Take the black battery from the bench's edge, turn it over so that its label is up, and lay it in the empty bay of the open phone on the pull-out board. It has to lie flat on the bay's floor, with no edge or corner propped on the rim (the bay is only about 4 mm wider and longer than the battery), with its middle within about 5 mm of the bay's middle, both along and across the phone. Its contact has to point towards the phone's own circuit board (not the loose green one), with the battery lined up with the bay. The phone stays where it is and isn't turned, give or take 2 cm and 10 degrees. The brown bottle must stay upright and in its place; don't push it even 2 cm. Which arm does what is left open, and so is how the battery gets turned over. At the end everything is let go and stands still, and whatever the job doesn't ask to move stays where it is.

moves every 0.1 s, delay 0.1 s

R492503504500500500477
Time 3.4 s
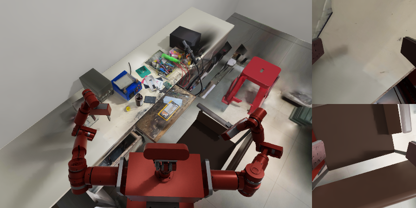C558 R611777372494597525582490556094e651757341 L408776396501600503600499496094e382752363

R483507507500500501476
R468510513501500502489
R458512518502500503500
R448510523505500504500
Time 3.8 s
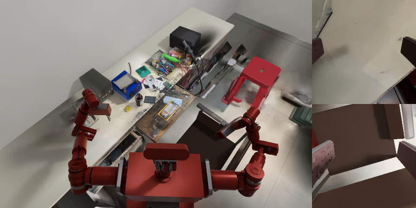C558 R602780377493596527582490556072e646759344 L408776396501600503600499496094e382752363

R444509525506500506500
R442506526507499507500
R442504527508499508500
R442502527509499509500e463517502
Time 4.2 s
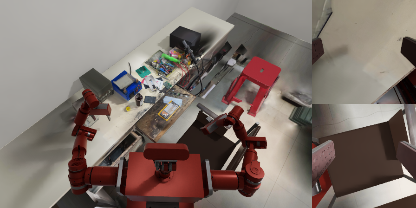C558 R579782389485592537582491556071e633762350 L408776396501600503600499496094e382752363

R443501527510500509500e462520499
R443500526510500510500
R443498526510499510500
R444497527511499510500
